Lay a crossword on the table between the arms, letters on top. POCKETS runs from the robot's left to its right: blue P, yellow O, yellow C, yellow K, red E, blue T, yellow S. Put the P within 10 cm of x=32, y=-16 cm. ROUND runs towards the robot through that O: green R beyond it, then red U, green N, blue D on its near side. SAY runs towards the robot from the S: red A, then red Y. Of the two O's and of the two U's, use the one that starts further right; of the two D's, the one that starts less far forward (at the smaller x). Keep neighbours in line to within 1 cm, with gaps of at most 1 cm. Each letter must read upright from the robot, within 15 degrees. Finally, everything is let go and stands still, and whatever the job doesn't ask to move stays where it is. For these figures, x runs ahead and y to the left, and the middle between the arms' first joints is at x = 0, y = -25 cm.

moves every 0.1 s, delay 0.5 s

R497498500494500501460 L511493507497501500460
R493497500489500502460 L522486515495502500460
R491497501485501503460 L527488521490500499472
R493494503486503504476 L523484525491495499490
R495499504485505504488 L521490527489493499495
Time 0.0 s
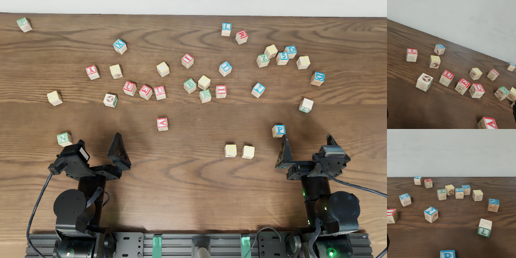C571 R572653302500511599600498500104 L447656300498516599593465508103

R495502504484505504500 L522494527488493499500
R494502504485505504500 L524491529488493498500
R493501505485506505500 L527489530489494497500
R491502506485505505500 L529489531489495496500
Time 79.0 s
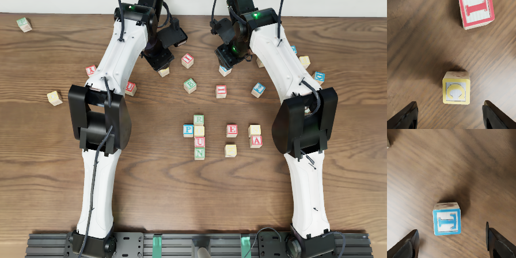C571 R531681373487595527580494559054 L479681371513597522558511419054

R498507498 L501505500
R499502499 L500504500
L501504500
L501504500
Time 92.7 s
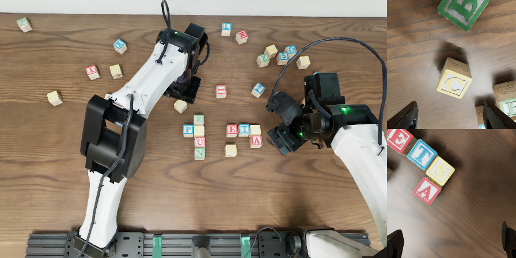C571 R563670310486596523581498558079 L494681338495600500588504452054

R521498493500521501500 L504504498497559498500
R517499494499516501500 L504504498497545498500
R511504495497513501500 L504504498497538498500
R507508496496510501500 L505503499498535498500
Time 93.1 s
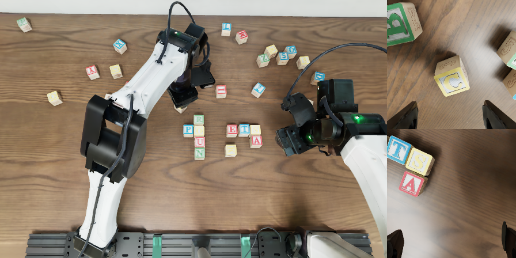C571 R570669307491596527593498538079 L493681338496600500527502404054

R504512496495509501500 L505503499498535498500
R503513496494508501500 L505503499498534498500
R503514498494508501500 L505503499498534498500
R503513499495507500500 L505502499498527498500
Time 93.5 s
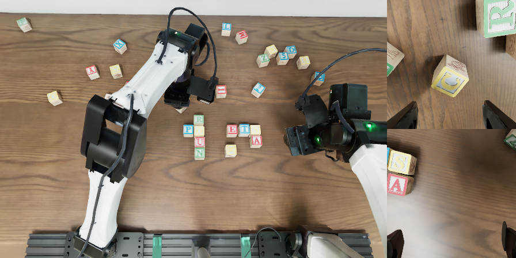C571 R574667306494595530597498524079 L493681337496600500478500403054

R503510499496505500500 L505502499498519498500
R503507499496504500500 L505502499498511498500
R502506500497503500500 L505502499498507497500
R502506500497503500500 L505502499498504497500
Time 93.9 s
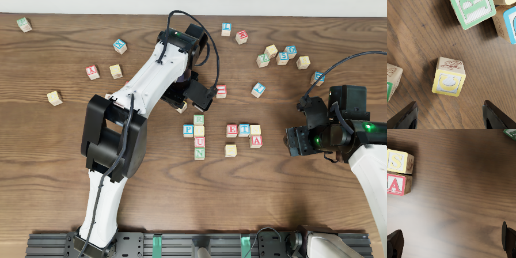C571 R574669305494596527598500519079 L493681337497600500449499414054

R502506500497503500500 L505502499498503497500
R502506500497503500500 L505502499498503497500
R502506500497503500500 L505502499498502497500
R502506500497503500500 L505502499498502497500
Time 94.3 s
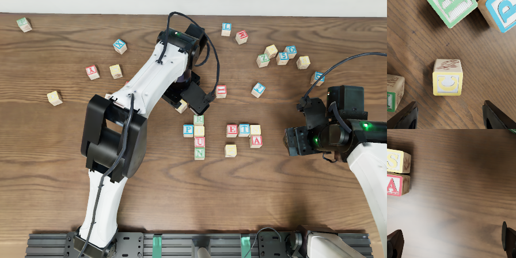C571 R574670305495596526599501517079 L493682337497600500438498422054

R502506500497503500500 L505502499498502497500
R502504500498503500500 L505502499498502497500
R502502500 L505502499498502497500
L505502499498502497500
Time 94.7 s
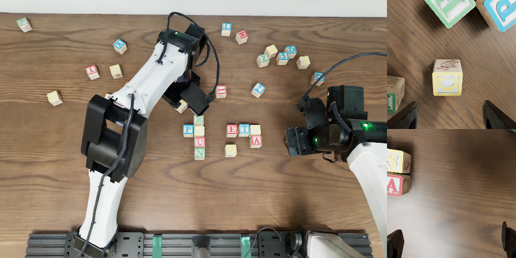C571 R574670305495596526599501517079 L493682337497600500437498422054

L505502499498502497500
L505501499499502497500
L504500500
L503499500
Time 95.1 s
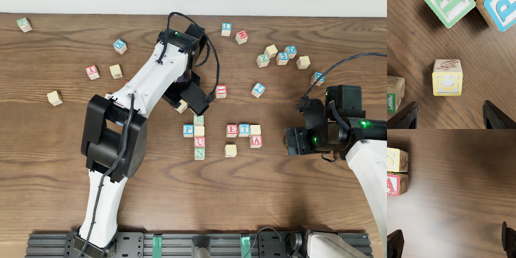C571 R575672304495597524599501515079 L493682337497600500437498422054

L502499501
L502499501
L502499501
L502499501
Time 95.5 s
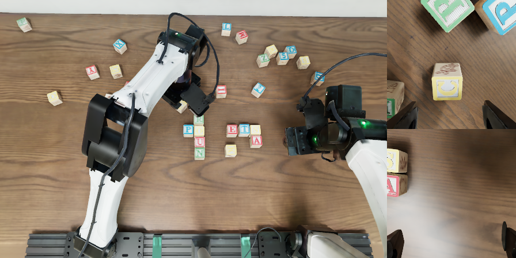C571 R575672304495597524599501514079 L493682337498600499436498423054

L502499501
L502498501
L502499501
L502498501
L502499501
L502510501
L503520502
L501527497500500499500
L499530494
L498524492
L499516494499500500500
L499510495499500500461
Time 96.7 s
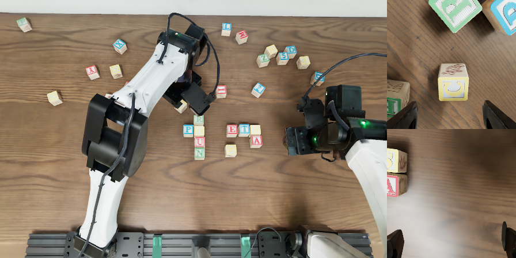C571 R575672304495597524599501514079 L494684339500600502435501424054

L499506495499500500461
L500503496499500500481
L500503496499500500485
L500503496499500500485
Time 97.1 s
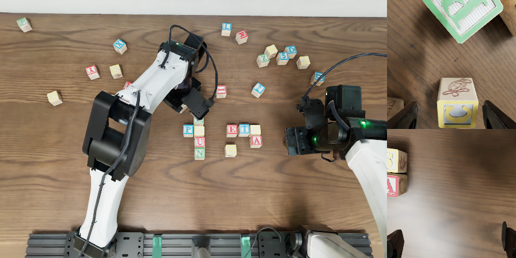C571 R575672304495597524599501514079 L494692338501600502435502424054

L500503496499500500485
R506494512501506501475 L499488496501501499490
R513488525503512503475 L499473497503501498490
R517486534503517504488 L499467497504501498490
